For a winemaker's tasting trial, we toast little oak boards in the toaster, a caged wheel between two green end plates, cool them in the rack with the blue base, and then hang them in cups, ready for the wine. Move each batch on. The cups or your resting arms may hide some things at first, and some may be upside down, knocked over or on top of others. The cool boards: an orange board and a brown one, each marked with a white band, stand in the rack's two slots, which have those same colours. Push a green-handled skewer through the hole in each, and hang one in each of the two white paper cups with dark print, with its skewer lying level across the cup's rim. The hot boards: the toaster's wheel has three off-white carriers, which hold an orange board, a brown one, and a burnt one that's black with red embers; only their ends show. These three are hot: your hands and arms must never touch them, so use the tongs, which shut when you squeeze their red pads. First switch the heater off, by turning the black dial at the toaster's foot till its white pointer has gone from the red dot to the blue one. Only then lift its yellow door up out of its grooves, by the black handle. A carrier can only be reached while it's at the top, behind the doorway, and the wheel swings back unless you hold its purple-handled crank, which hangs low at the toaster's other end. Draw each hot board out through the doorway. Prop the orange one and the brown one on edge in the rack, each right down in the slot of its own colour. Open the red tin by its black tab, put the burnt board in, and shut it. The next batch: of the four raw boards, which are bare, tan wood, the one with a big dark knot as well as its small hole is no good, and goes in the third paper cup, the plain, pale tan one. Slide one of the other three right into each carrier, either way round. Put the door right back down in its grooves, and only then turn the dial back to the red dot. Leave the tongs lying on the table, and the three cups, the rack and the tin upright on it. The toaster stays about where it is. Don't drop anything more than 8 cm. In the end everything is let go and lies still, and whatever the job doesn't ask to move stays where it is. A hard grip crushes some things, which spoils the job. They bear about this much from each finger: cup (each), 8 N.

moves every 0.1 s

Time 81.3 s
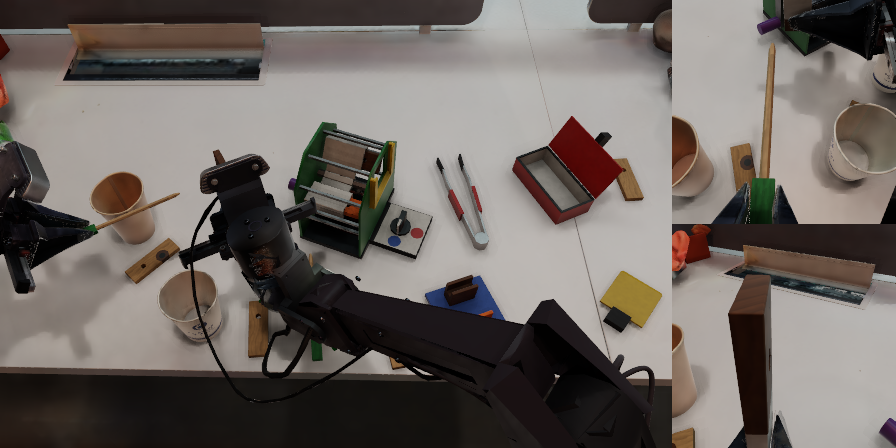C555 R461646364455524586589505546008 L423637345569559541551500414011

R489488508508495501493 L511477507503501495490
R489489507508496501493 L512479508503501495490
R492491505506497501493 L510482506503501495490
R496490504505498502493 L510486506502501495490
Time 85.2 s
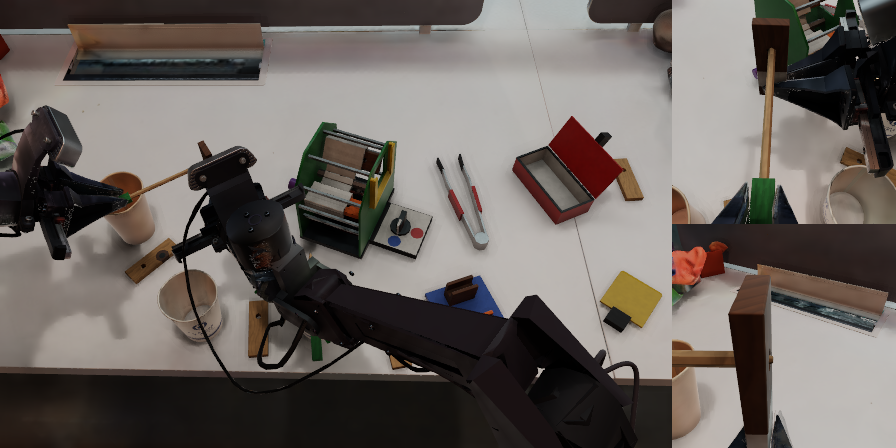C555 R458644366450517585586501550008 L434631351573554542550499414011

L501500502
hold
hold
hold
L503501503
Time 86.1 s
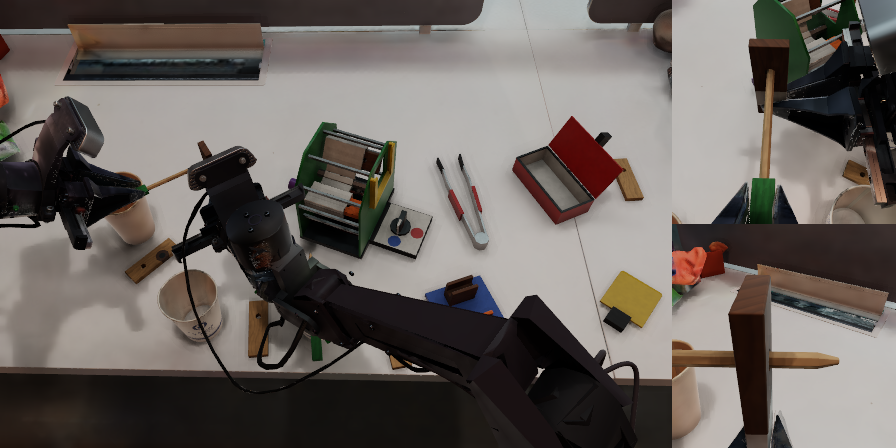C555 R458644366450517585586501550008 L439630354572555542550500414011

L507501505
L508501505
L508501506
L506501505
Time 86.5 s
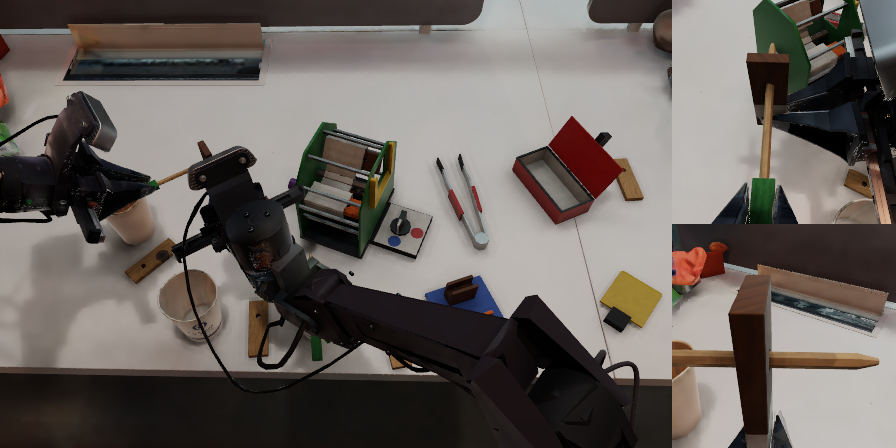C555 R458644366450517585586501550008 L442630355572555542551500414011

L506501505
L507501505
L507501506
L506501505
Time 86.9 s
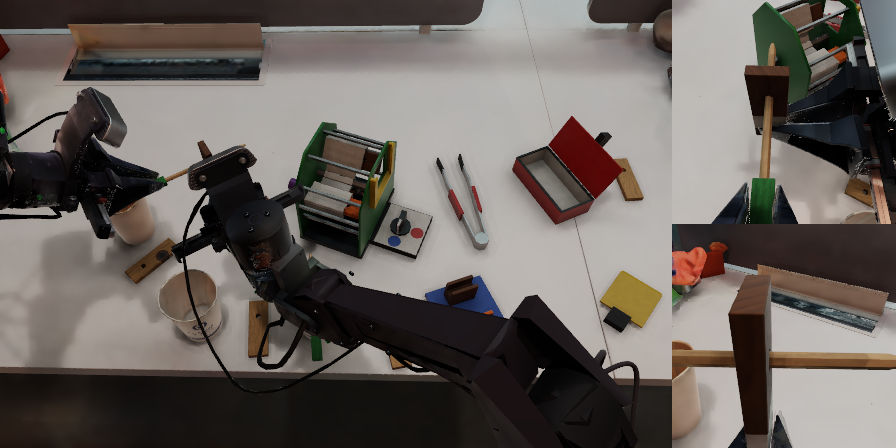C555 R458644366450517585586501550008 L444630356572555542551500414011

L503501503
L501501502
hold
hold
hold
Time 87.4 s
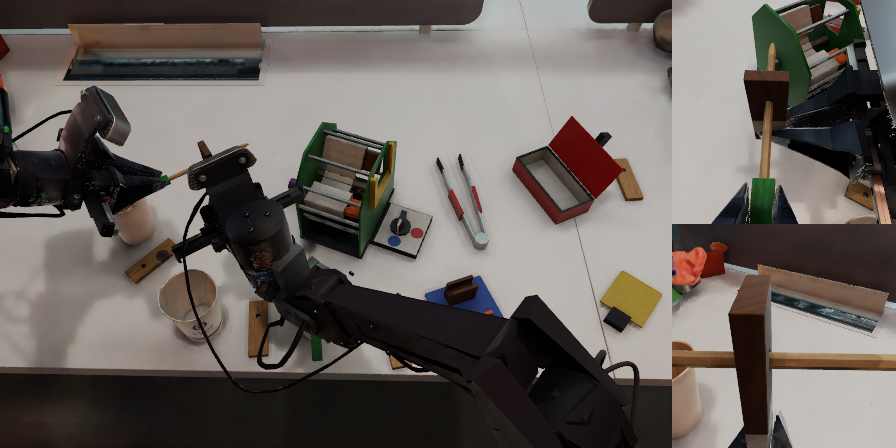C555 R458644366450517585586501551008 L445630357572555542551499414011

hold
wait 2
R500500500500500500528
R500500500500500500528
R500500500500500500521
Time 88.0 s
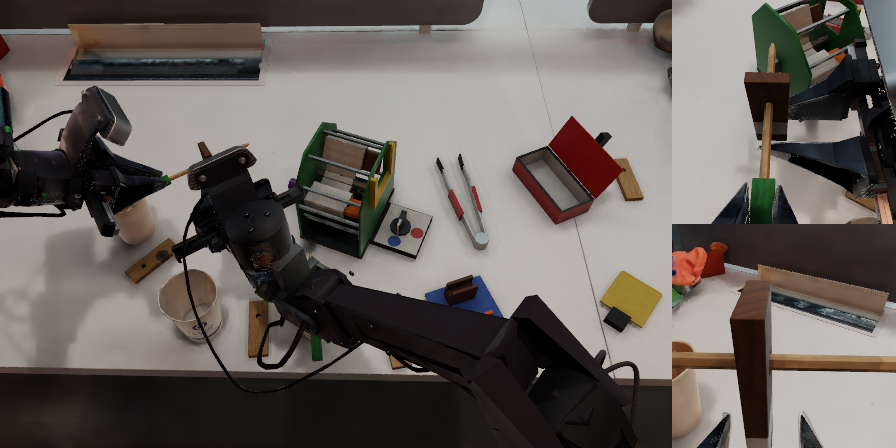C555 R458644366450517585586501551031 L445631357572555542551499414011

hold
hold
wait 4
R504499494
R508498487
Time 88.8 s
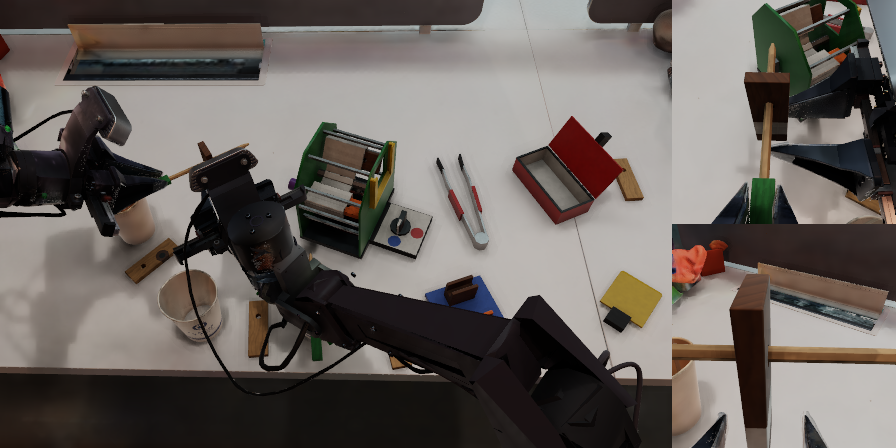C555 R459644365450518585586500551034 L445631357572555542551499414011

R515495478
R521493473500499500500
R519493479500499500500
R523495484500494496500
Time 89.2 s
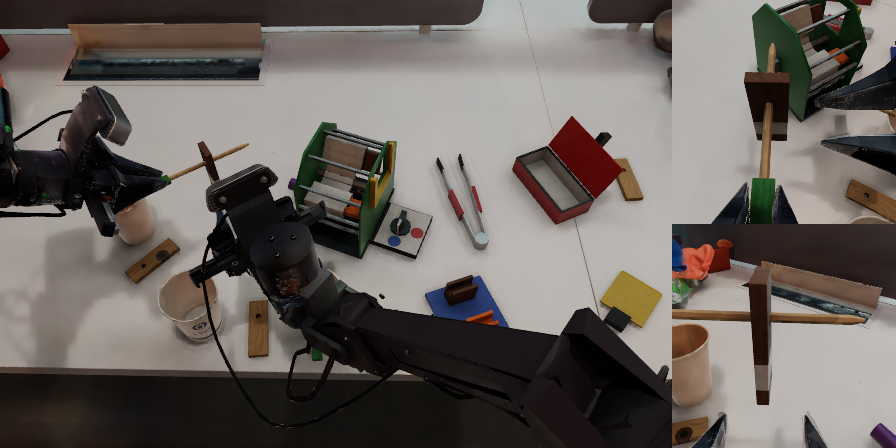C555 R465641356448519583585500553034 L445631357572555542551499414011

R529499484498489493500
R524500489498490493500
R525500492498489492500 L500493497
R528506489497485490500 L499485495
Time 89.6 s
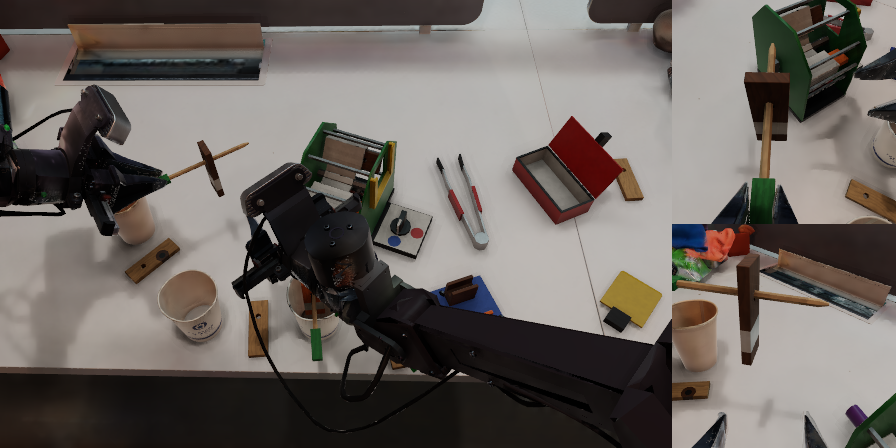C555 R475639351438525575576495565034 L445629357572555542551499414011

R533506488496483488500 L498474491500498500490
R535504488496483488500 L498465487
R521506491497489491500 L499475490
R520509489496488491500 L498478487499497500490
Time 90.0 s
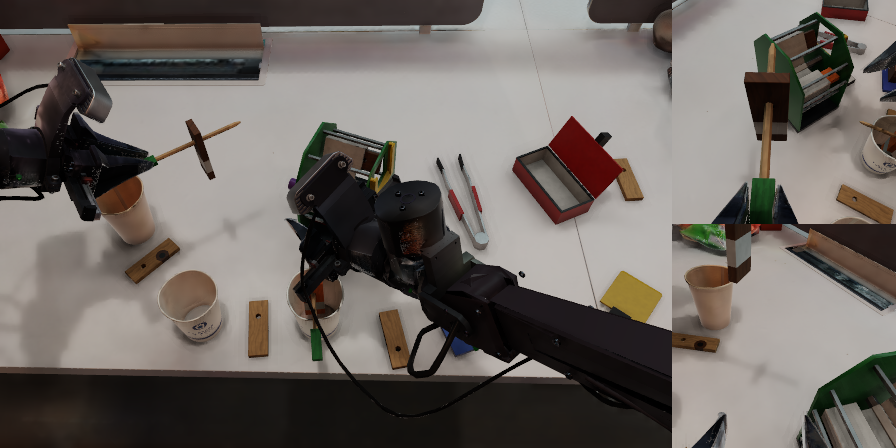C555 R487638348430534562563489577034 L445619354572554544552501414011

R526510487495485489500 L498475483498496499490
R522507491496489492500 L497478487499497500490
R523508491497489492500 L496482481499496500490
R526510487496485490500 L495487472497495500490
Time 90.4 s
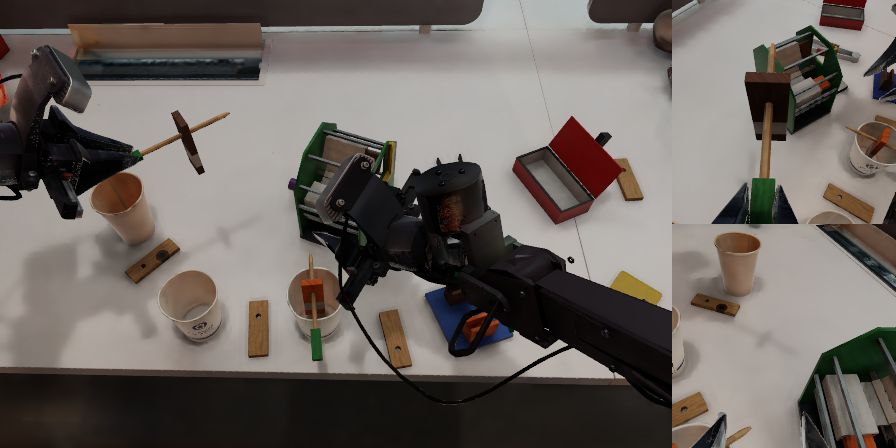C555 R494638345426542552552487585034 L444612350570554546554501416011

R535511486495483488500 L495489470497494500490
R536512486495482488500 L496495474498495500490
R534515483495481488500 L496503479498496500490
R535516483495481488500 L496505481498496500490
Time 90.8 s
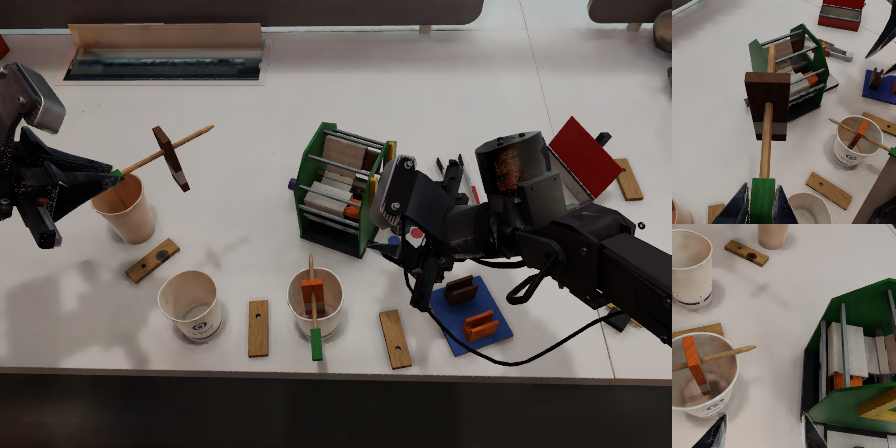C555 R510640341424556532529485594034 L442608339568554550559500419011

R535518483494481488500 L495510476498496500490
R535520483494481488500 L494515471498495500490
R522519485494487492500 L496512480499496501490
R522518484494487493500 L498518486500497501490
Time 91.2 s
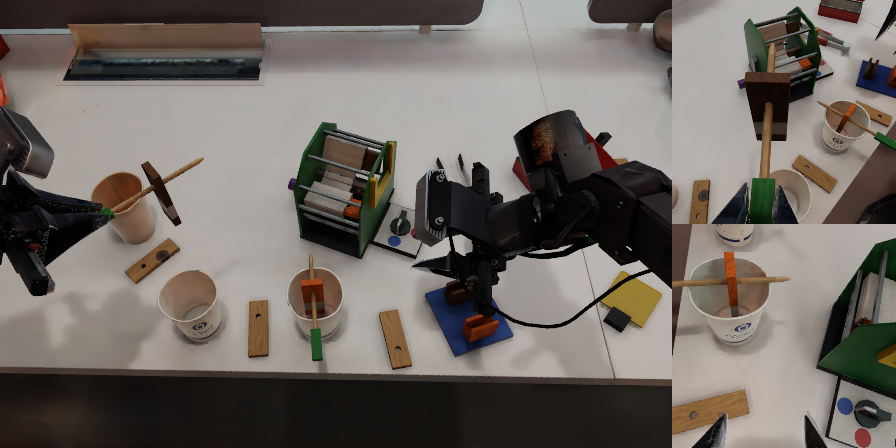C555 R521644337427567516509487599034 L440612330565555553563499423011

R527517485494484492500 L497528487500497501490
R523515487494488494500 L496523491
R524517485494487493500 L496523494500498501490
R524516485494486493500 L497527495501498501490
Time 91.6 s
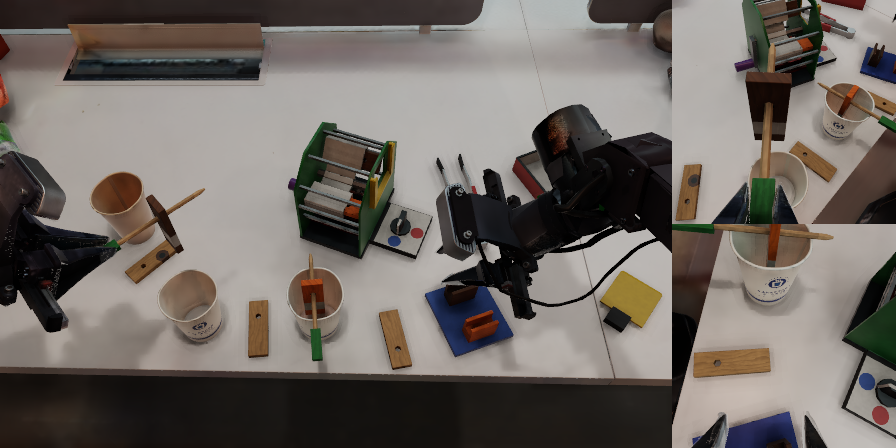C555 R530648334432573503493489599034 L440622326564555554565498424011

R522515486494489494500 L498524495
R521514486494490494500 L498519497
R518512488495490494500 L497518497501498501490
R518512489494492494500 L498518496
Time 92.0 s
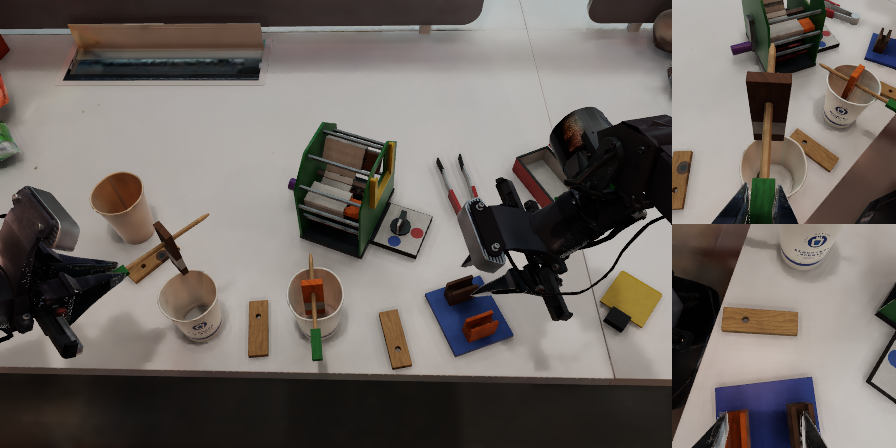C555 R537651332438578493480493598034 L439630324563555555566499425011

R516512489494493495500 L498515497
R512509490495494497500 L498512498
R510508491495496497500 L498510499
R508507491495497497500 L499509499
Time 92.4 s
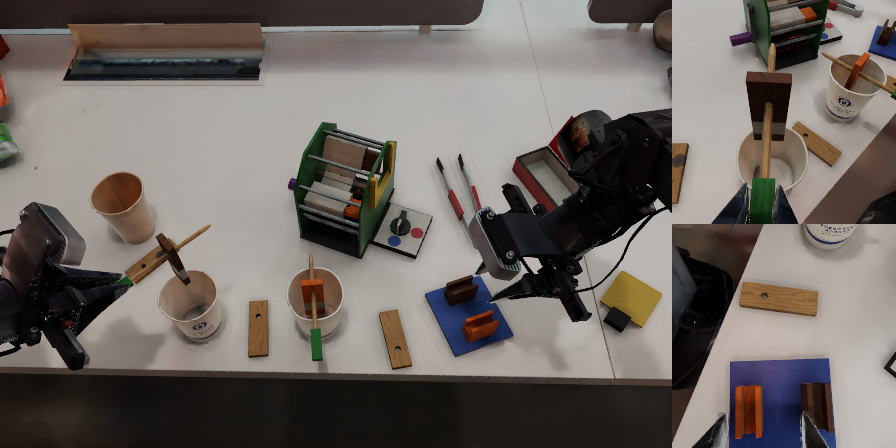C555 R541653331441580489474495596034 L439633324562555555567499426011

R508507491495497497500 L499509498
R508507492495497498500 L499509498500499500490
R509507492495497498500 L498509498
R506507492495498498500 L499506499
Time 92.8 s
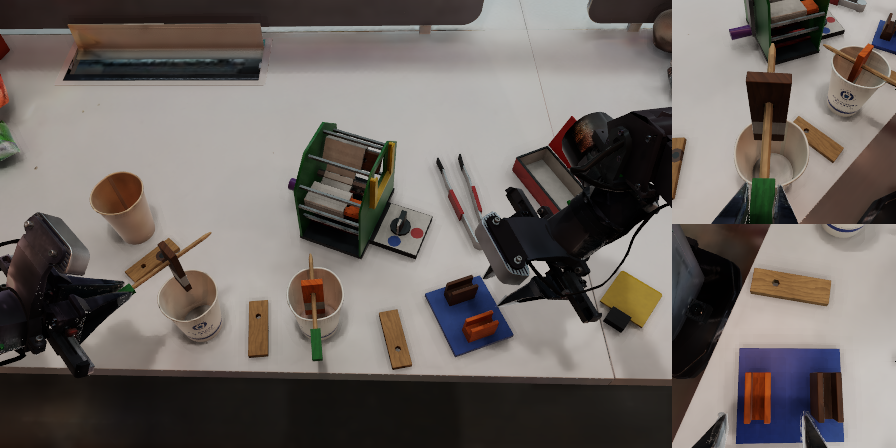C555 R544654330444582486470496595034 L439637323562555556567499426011

R503505493495499499500 L500503499
R501504493495499500500
R501504493495500500500
R501504493495500500500
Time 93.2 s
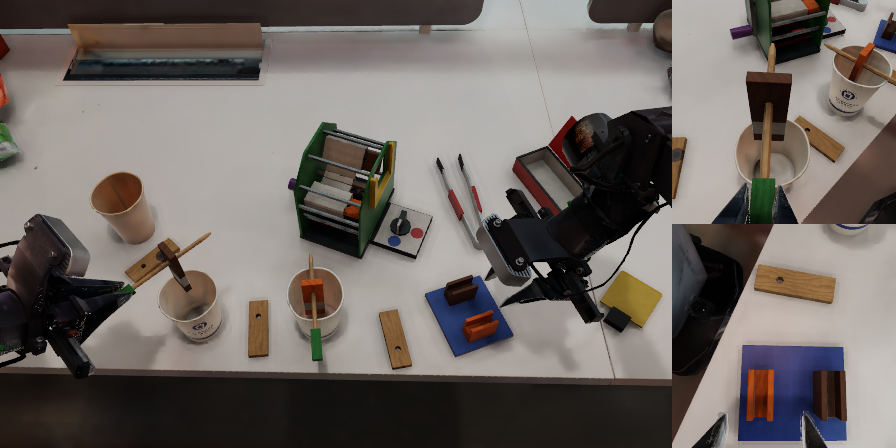C555 R544655330445582485469497595034 L439637323562555556568499426011

R501504494495500500500
R501503495496500500500
R500501497
hold
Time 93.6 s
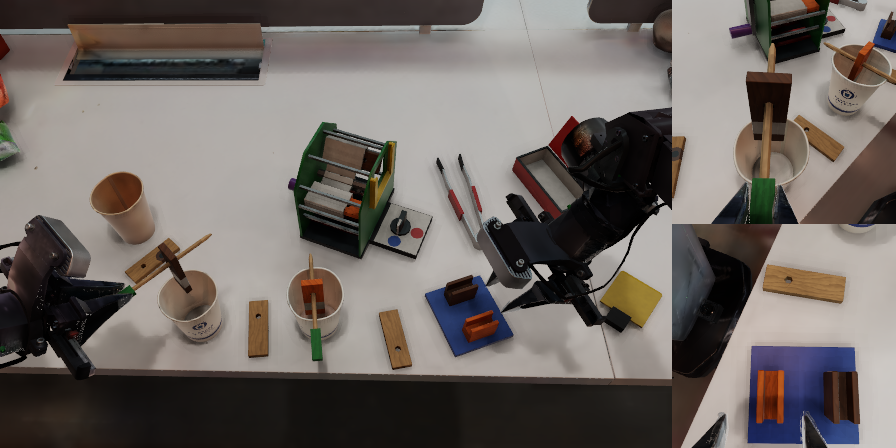C555 R545656328445582482469500595034 L439637323562555556568499426011

hold
hold
R497506499 L499507500
R495512499 L499513500
R492519499 L499520500500499501490
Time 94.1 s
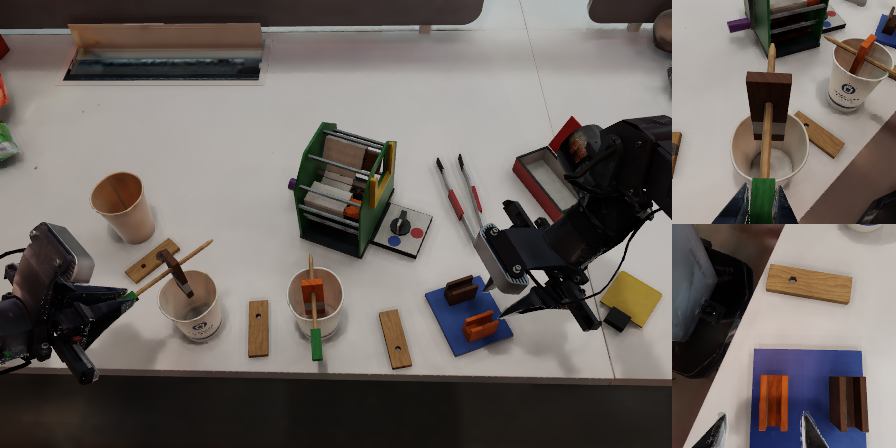C555 R544658328445581481468501595034 L439640323562555556568498426011

R490523500 L498524501
R491523501 L498527501
R493520502 L498525502
R495512502 L498516502
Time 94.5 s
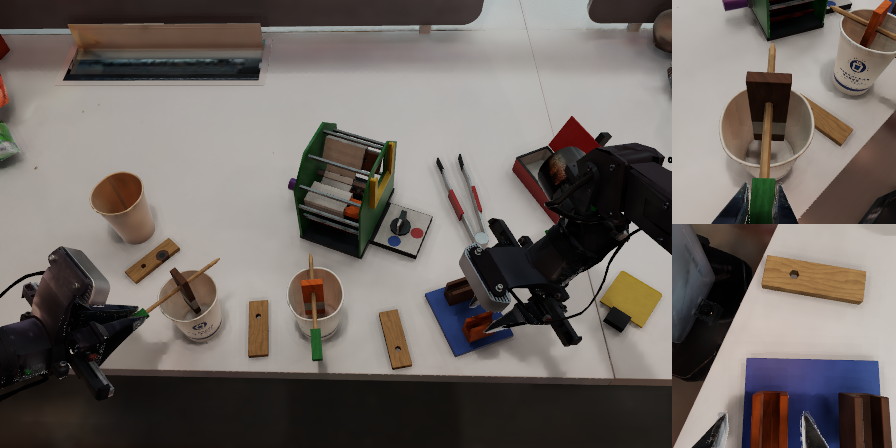C555 R541666327445582481468501595034 L439650322562556556568499427011

R496510502 L498513503
R497510502 L499513502
R498509501 L499511501
R498508501 L498507501
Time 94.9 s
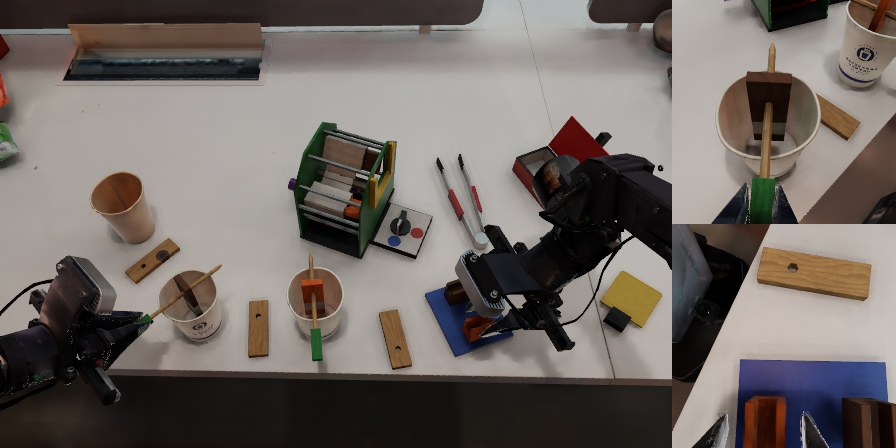C555 R541670327445582481468501595034 L439654323561555556568500427011

R498508501 L498506501
R498508501 L499506501
R498504501 L499503501
R498501501
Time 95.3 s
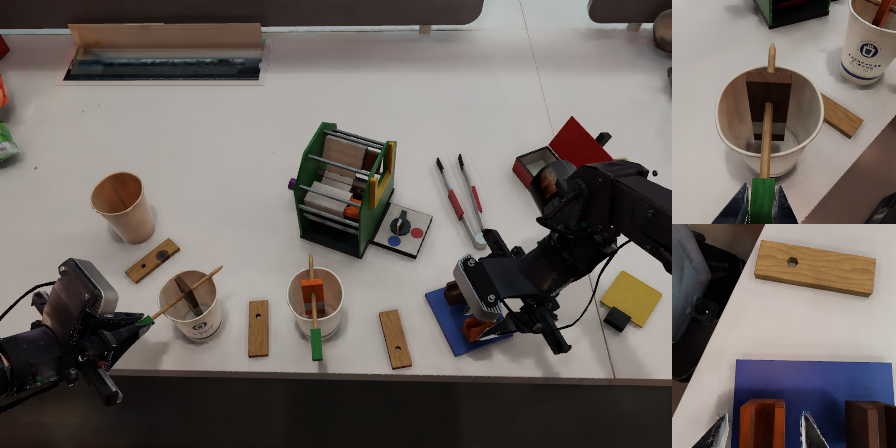C555 R540672327445582481468500595034 L439655323561555556568500427011

L499502500499500500520
L499502500499500500520
L500501500499500500515
hold
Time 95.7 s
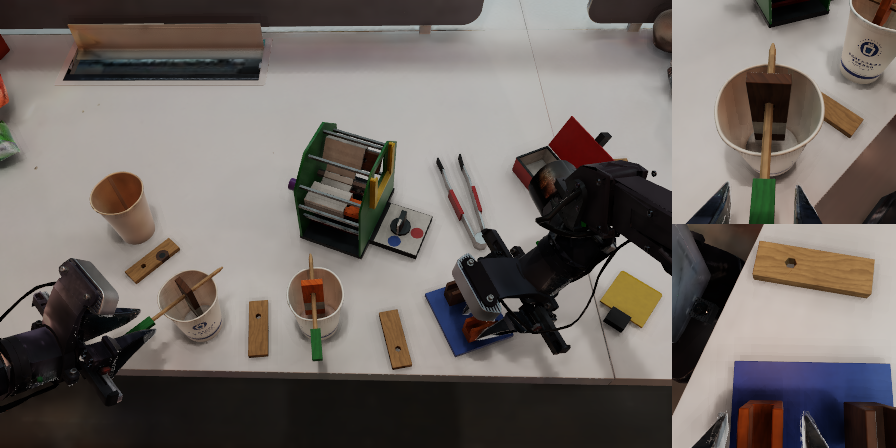C555 R540672327445582481468500595034 L438656323561556556568499427029

hold
hold
hold
R500500500500500500477
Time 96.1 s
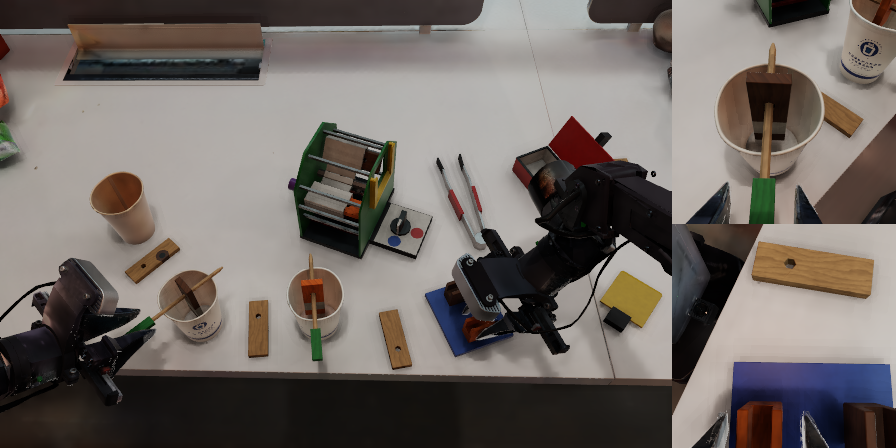C555 R540672327445581482469500595034 L438656323561556556568499427029

R500500500500500500477
R500500500500500500487
R500500500500500500493
R500500500500500500493
R500500500500500500493
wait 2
R499500500500504500490
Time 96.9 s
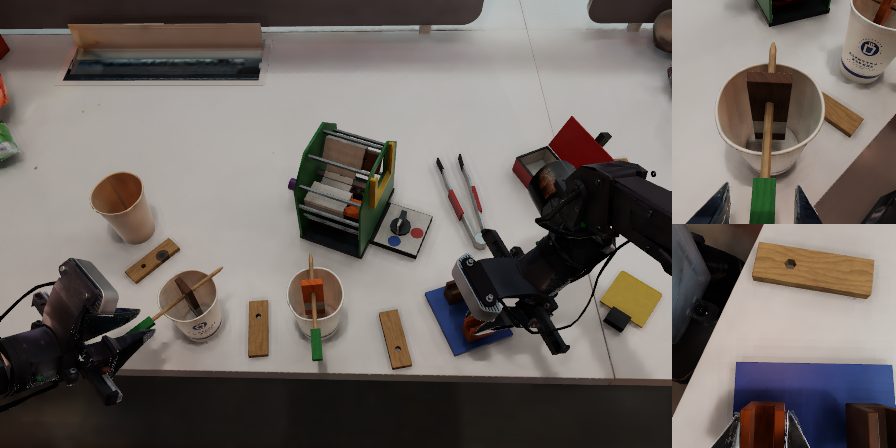C555 R540672327445581482469501595020 L438656323561556556568499427029

R498500500500509500490
R497500501500514500490
R496500502500517500490
R495500502500518500490
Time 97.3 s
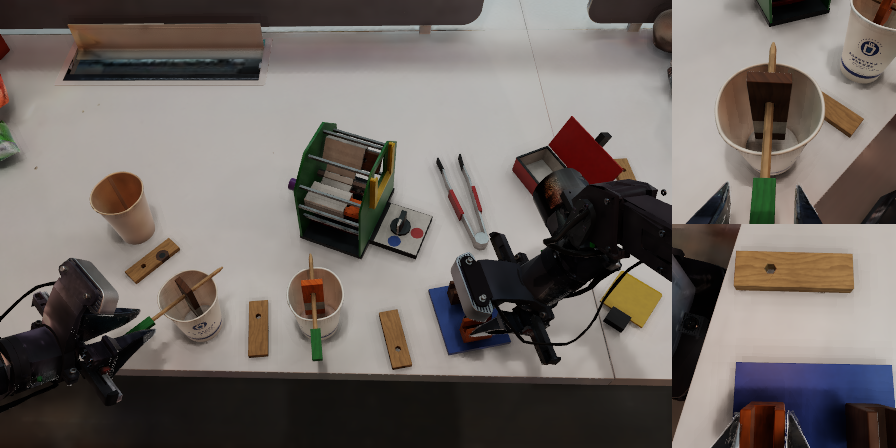C555 R539672327442581490483501599020 L438656323561556556568499427029

R495500503500519499490
R496500504500517499490
R498500504500515499490
R501500504500509499490
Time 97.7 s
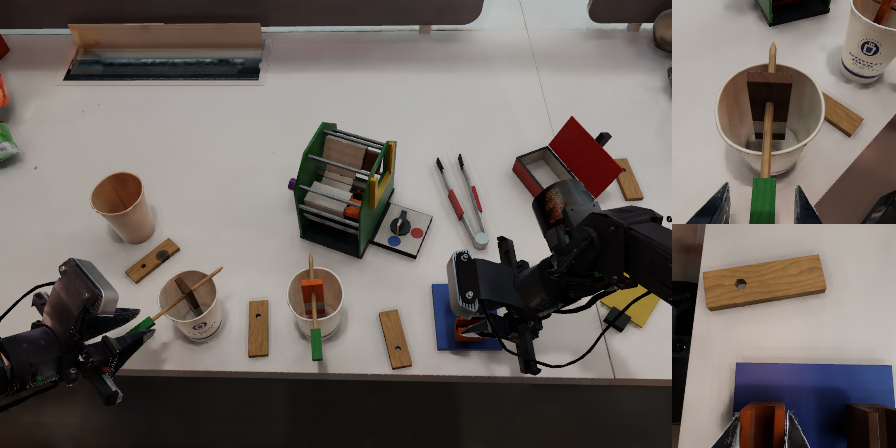C555 R537672327441581501503501600020 L438656323561556556568499427029

R502501503500505499490
R503501502
R503500502
R503501502500501498514
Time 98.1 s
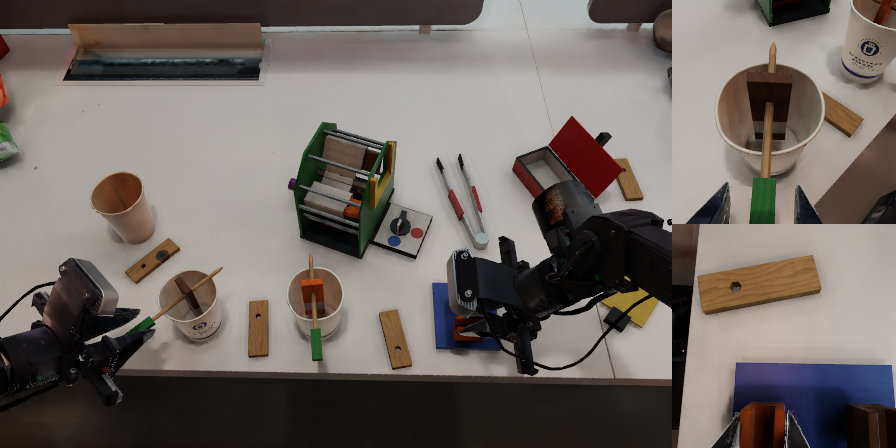C555 R537672327441581503506501600020 L438656323561556556568499427029

R503501502500501498512
R503500501500501498508
hold
hold
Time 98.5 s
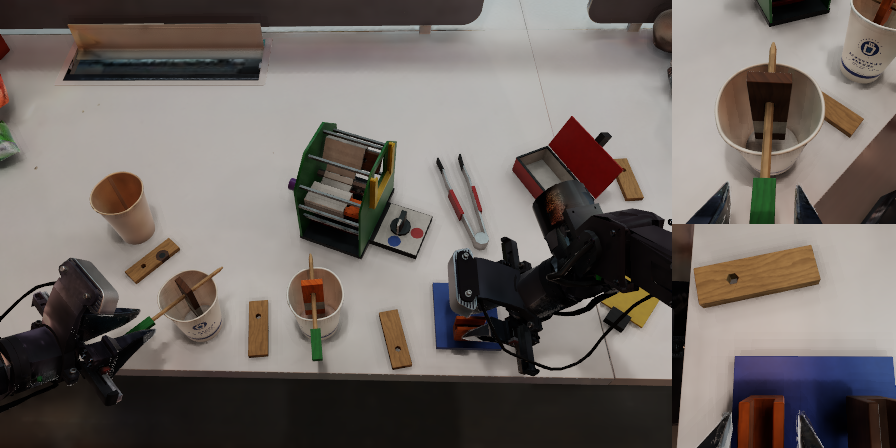C555 R537672327442582503507501600031 L438656323561556556568499427029

hold
hold
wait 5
R501492500 L497493497
R503483500 L494486494
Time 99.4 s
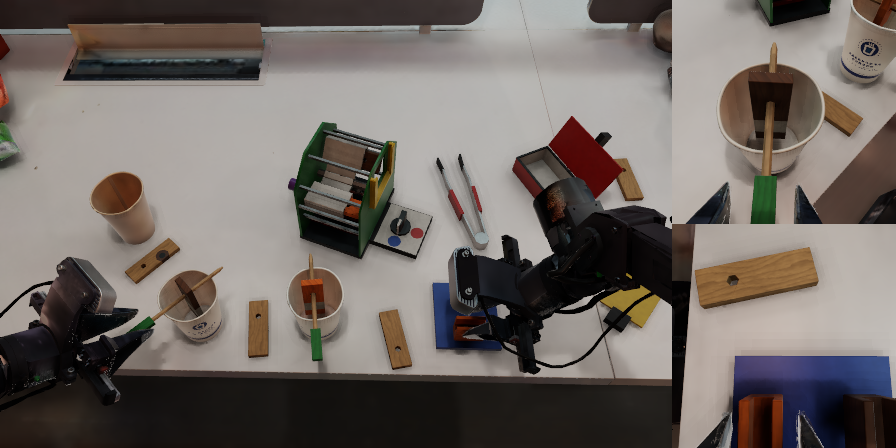C555 R538670327443582503507501600031 L437654322561557556569499427030

R506470500 L492475492499499499500
R508462500500501501500 L492466490497498497500
R507471506501508503500 L502473500493495493500
R505484513502514505500 L511485511488491490500
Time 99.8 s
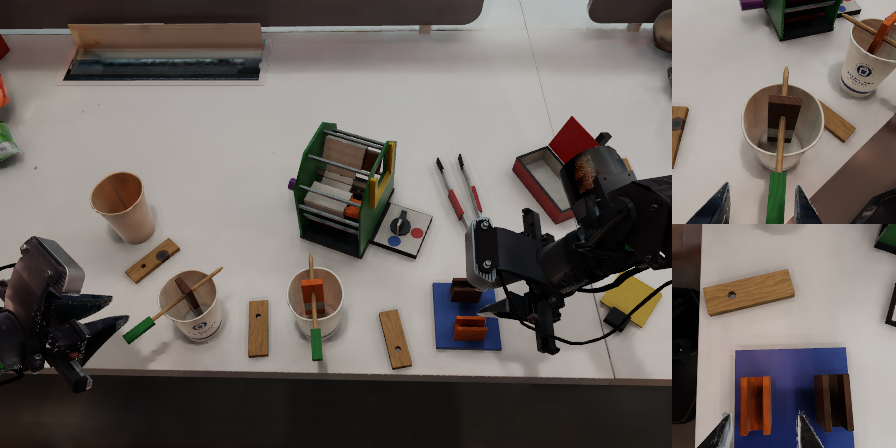C555 R540659329442581507510499599031 L434645322559557557571496430030

R503496520502519506507 L515495519485488489500
R502501523503521506507 L513498525486486490500
R501503525504522507507 L514499526486485490500
R502504527504522506500 L514499527486485490500
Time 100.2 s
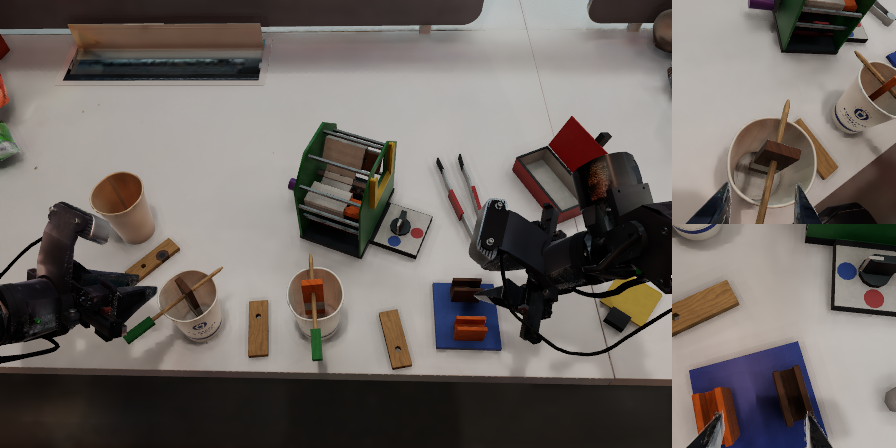C555 R542659336442577526537497593039 L442644330558561553579472446030

R503503528505522506505 L513498527486485490500
R503503528505522506500 L513499527486485490500
R503502528505522506506 L514499527486485490500
R503501528506523506500 L514500527487485490505
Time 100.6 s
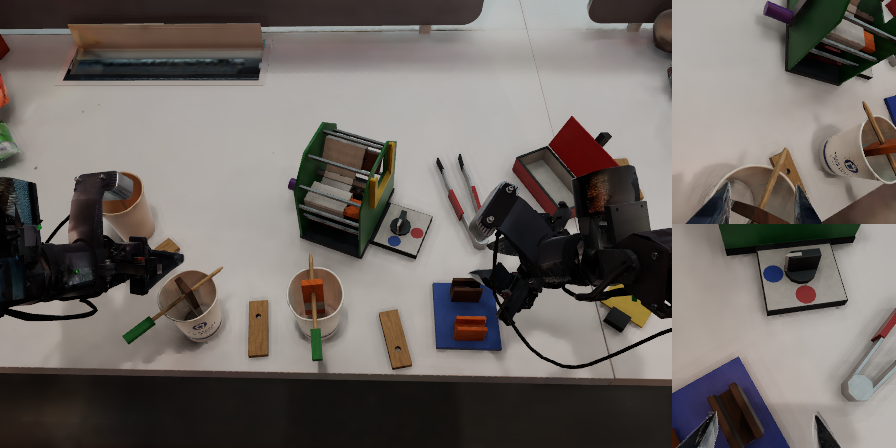C555 R543662345447572545561495579045 L448644340557565550582454467031

R503502527506523506505 L514501527487485490505
R503502527506523506500 L514502527487485490500
R503502528506522506505 L514503527487485490500
R504503528505522506500 L514504527487485491500
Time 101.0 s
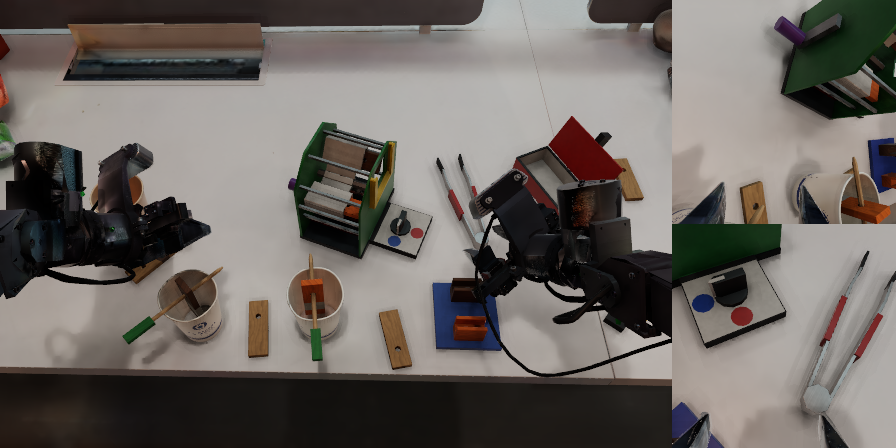C555 R544663352456567560578495562050 L453646348556567548580442488034

R505503527505523506505 L514506526486486491500
R505503527506523506500 L514506526486486490500
R505503527506523506500 L514509525486486490500
R505502526506523507500 L514510525486486490500
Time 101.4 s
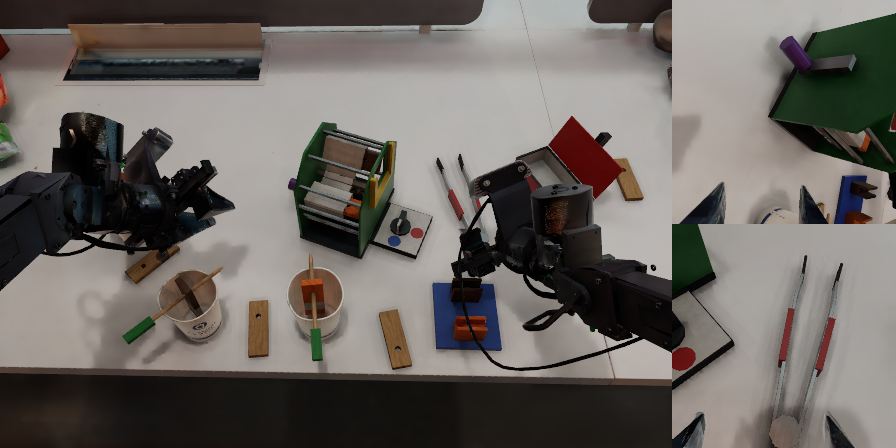C555 R546666362473561574593498536055 L460650359556570544572433516034

R505500524506521506500 L515511525486486490500
R505498523506519506500 L515512525486486491500
R504497515505512504500 L515513525486486491500
R502497508503506502500 L514514525486486491500
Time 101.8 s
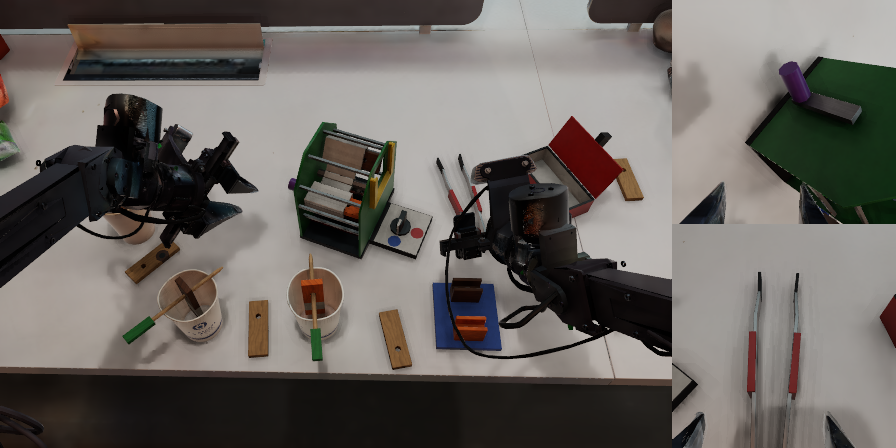C555 R547667367485557581598501518055 L466655369557572540560430540034

R501496505502502501500 L514514524486485490505
R500497504 L514512522487486491505
R500499503 L509507515491491494500
R501500502 L507506513493492495500
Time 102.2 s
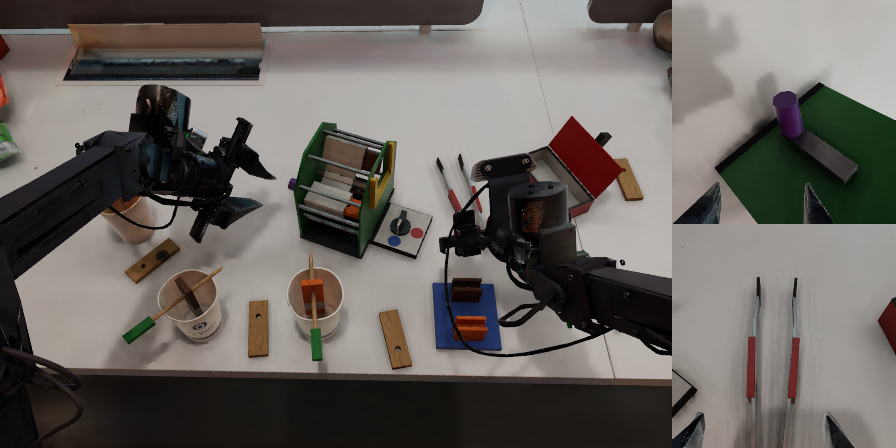C555 R547666368485557581598501517055 L471660376558572538547433557039

R501499502 L507506512493492495500
R500498502 L508506512493493495500
L508505510494495496500
L504502506496496497500
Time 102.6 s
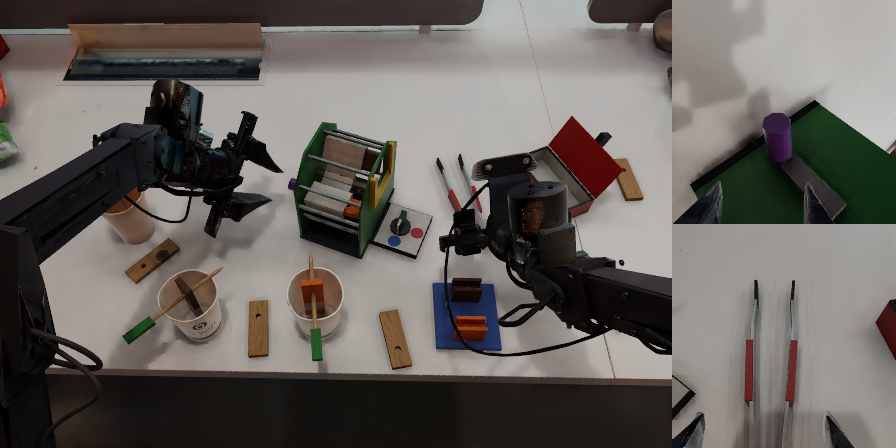C555 R548666368486556582599501517055 L473663380558573536539436566039

L504502504496497497500
L504501505497497497500
L505502505497497497500
L506502505497497497500
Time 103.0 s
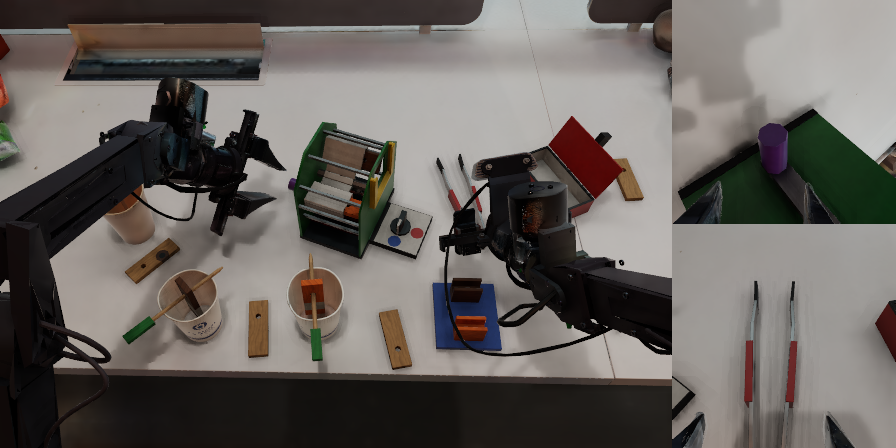C555 R548666368486556582599501517055 L474664382558573536534438570039

L506501506496497497500
L504500503497498498500
L502500500
L502499499
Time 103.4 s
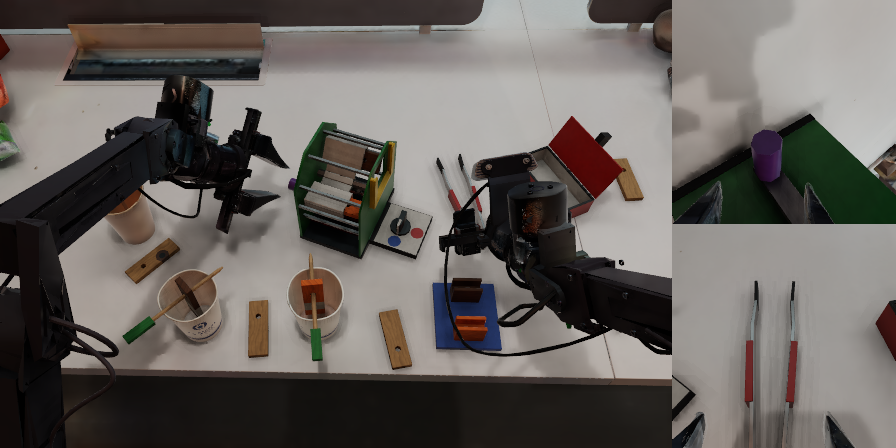C555 R547666368486556582599501517055 L475665384559573535532439573039

L502499500
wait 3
R499504506 L504502501
R498509512 L506506503
R497514515 L508509505501501499500
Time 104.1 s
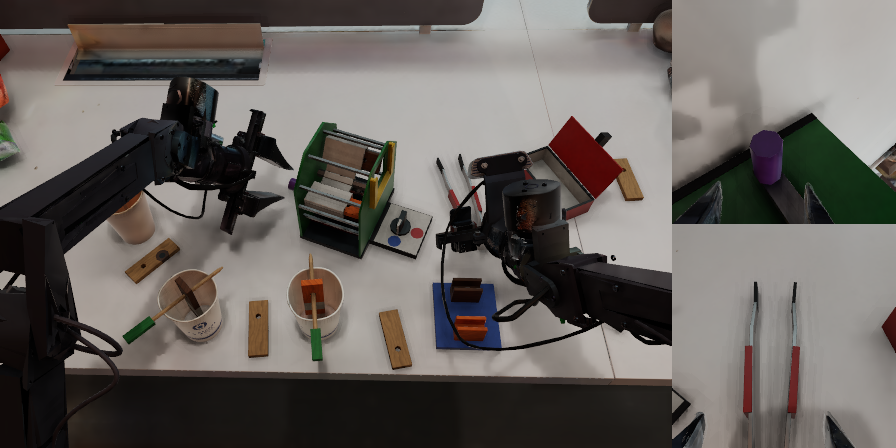C555 R547669371486556582599501516055 L477666384559573534532440573039

R498514515501500499500 L508508506
R498512513 L506506506
R500506508 L504502504
R500505505 L504503505
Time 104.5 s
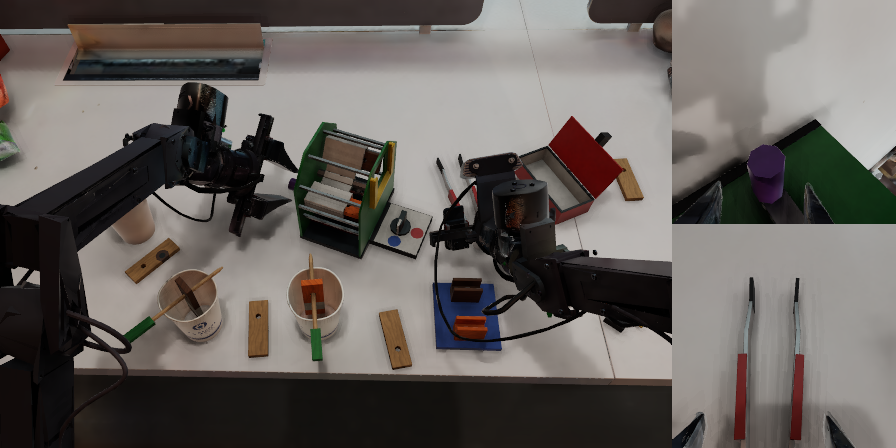C555 R546673375486556582599501516055 L479669385560573534532439573039

R501506505 L505505505
R501508504 L506506505
R501506503 L504505504
R501505502 L503504505
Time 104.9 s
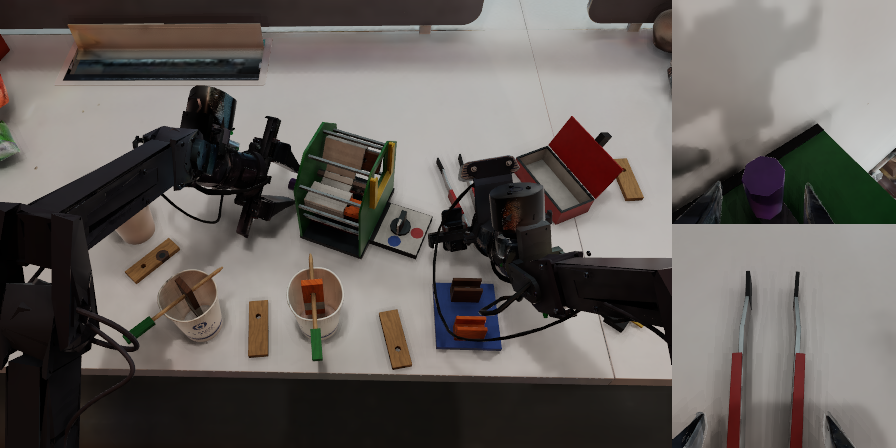C555 R546676376486556582599501516055 L481671386560572534532439573039

R501506502 L503504505
R501507502 L503505505
R501505501 L503504505
L500502504
